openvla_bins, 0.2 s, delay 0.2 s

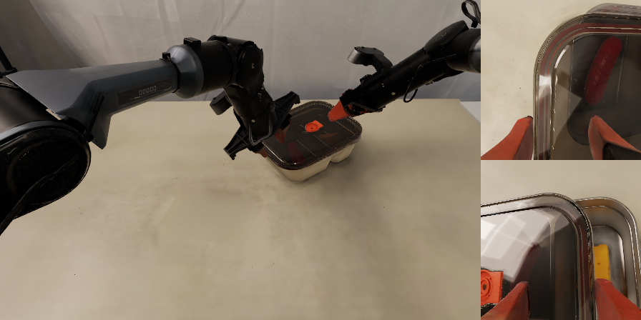R 227 -105 603, -50 32 80, 81 -16 57, 47. L 60 -32 544, 31 46 83, 75 -65 8, 39. Camera 476, -1 -71 -71

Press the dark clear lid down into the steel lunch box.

138 126 141 132 133 128 112 129 131 140 126 127 131 94
